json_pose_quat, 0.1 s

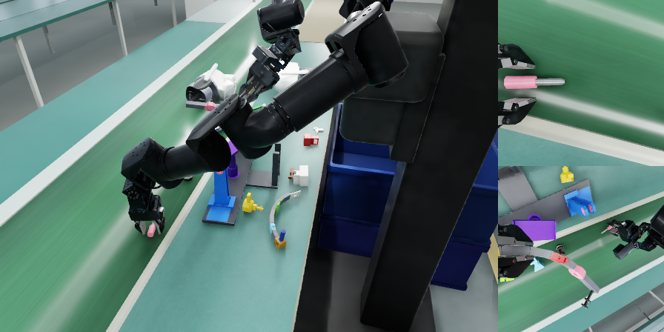R 343 -33 304, 59 27 -76, 79 -38 48, 13. L 536 303 13, 5 -17 -98, -96 -29 0, 41. Camera 52 989 788, 21 -79 -57, -97 -26 0
{"right": {"position": [0.343, -0.033, 0.304], "rotation": [0.069, 0.760, 0.551, 0.337], "gripper": 0.013}, "left": {"position": [0.536, 0.303, 0.013], "rotation": [0.053, 0.801, -0.593, 0.071], "gripper": 0.041}}

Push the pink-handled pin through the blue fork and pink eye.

{"right": {"gripper": 0.000}, "left": {"position": [0.535, 0.307, 0.012], "rotation": [0.050, 0.801, -0.592, 0.070]}}
